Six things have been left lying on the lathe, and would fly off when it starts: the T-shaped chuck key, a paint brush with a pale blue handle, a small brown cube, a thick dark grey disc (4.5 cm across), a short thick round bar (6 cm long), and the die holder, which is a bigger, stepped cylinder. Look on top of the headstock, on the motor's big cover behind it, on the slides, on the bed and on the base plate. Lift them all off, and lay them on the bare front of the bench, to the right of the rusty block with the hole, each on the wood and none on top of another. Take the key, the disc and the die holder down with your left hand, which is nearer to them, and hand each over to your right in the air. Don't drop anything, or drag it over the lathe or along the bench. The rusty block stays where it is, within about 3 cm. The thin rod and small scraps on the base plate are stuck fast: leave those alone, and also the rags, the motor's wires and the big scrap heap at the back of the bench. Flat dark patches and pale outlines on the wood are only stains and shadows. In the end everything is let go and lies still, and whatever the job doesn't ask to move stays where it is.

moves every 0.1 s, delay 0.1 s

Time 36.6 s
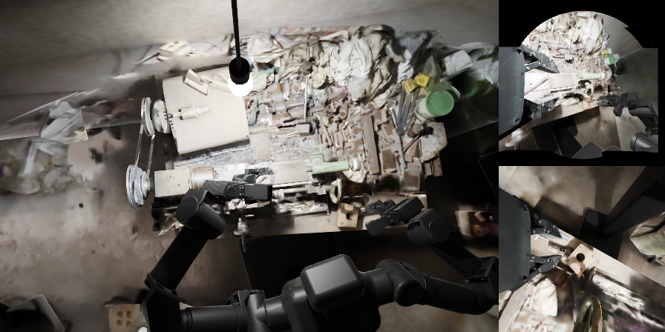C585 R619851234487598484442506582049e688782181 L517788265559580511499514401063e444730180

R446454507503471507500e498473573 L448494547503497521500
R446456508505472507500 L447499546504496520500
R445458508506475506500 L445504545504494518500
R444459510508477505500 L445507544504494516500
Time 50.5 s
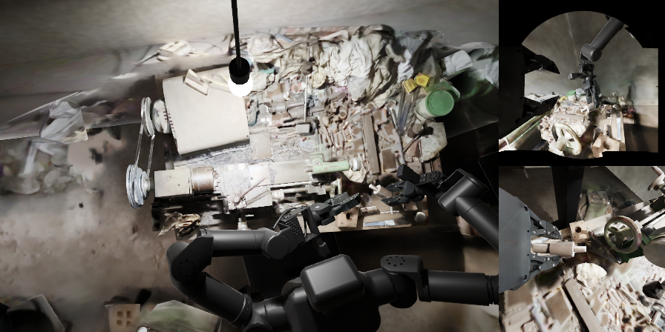C585 R635849253462591482532531589041e680734202 L588791253585532542463593506057e454743209

R527552484519478487490 L499507497
R518547484513485492490 L499507497
R509538491507492496490 L499507497
R501529492 L499506497
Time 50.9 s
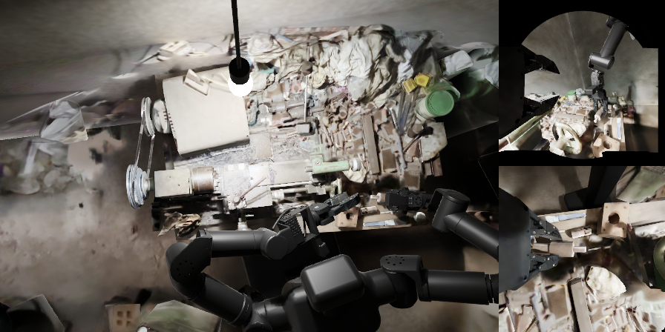C585 R646869249482598500508502600041e680735202 L588791253585532542463593505057e454743209

R499519499 L500504498
R502513501 L500503499
R501507502 L500502499
R501504502
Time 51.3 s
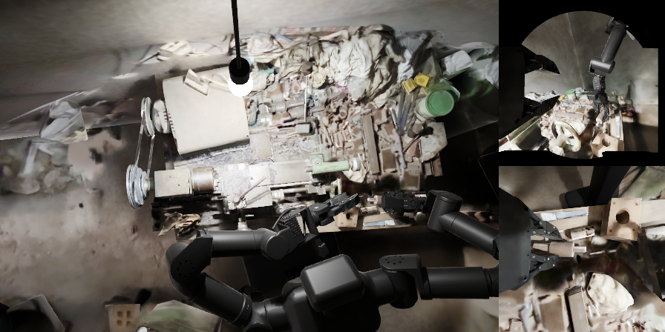C585 R645877247482598499506502600041e682741205 L588792253585533542462592505057e454743209

R501502502
R501501502
R501501502
R501501502
R501501502
R501501502
R501501502
R501501502
R501500502501500500514
R501500502501500500512
R502498502501500500510
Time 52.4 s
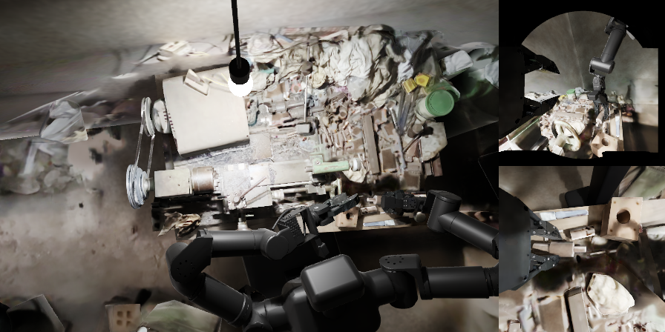C585 R645877247481598499506502600044e682741205 L588792252585533542462592504057e454743209

R503495501
R504481500
R504469500
R506457502
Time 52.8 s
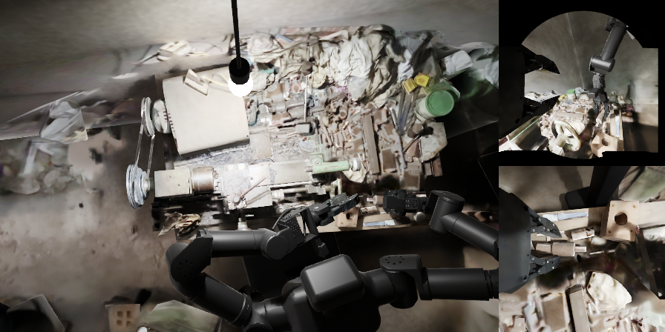C585 R646872247481598499506502600051e681737203 L588792252585533542462592504057e454743209

R507451503
R506461504
R504475504
R500488502
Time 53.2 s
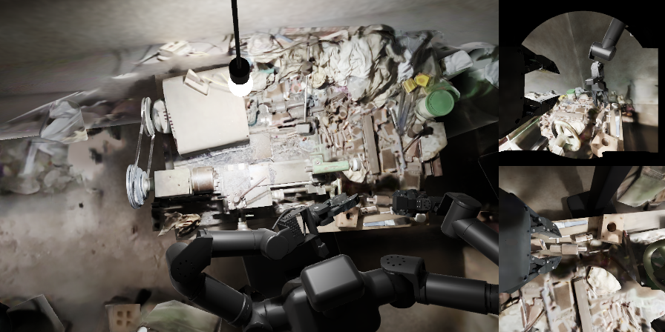C585 R648857247481598499506502600051e675725195 L588792252585533542462592504057e454743209

R500495502
hold
hold
hold
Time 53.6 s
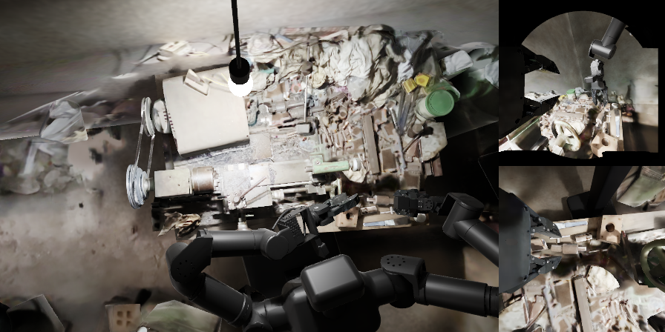C585 R648855248482598500506501600051e675724194 L588792252585533542462592504057e454743209

hold
hold
hold
hold
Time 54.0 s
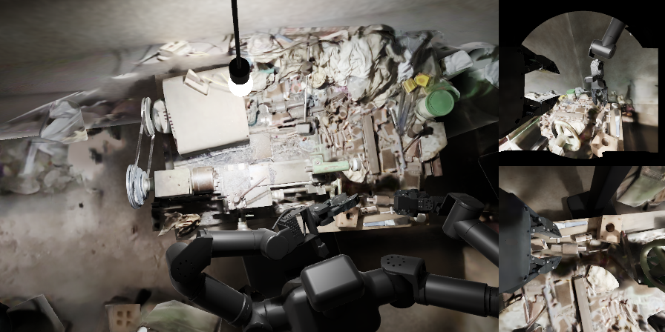C585 R648855248482598500506501600051e675724194 L588792252585533542462592504057e454743209

hold
hold
hold
hold
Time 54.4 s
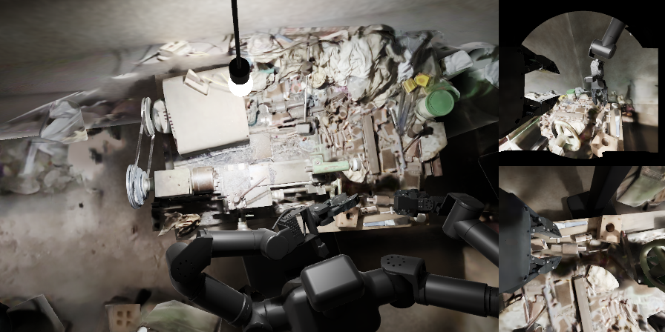C585 R648855248481598500506501600051e675724194 L588792252585533542462592504057e454743209

hold
hold
hold
hold
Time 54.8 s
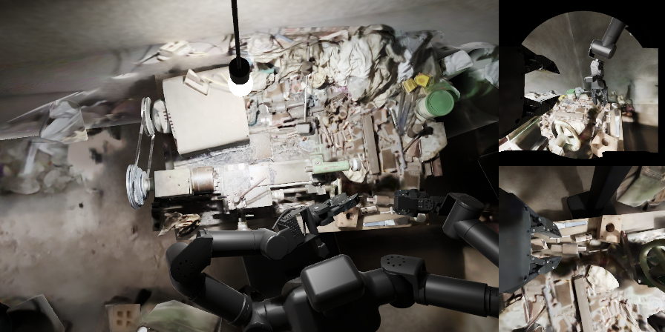C585 R648855248481598500506501600051e675724194 L588792252585533542462592504057e454743209

done
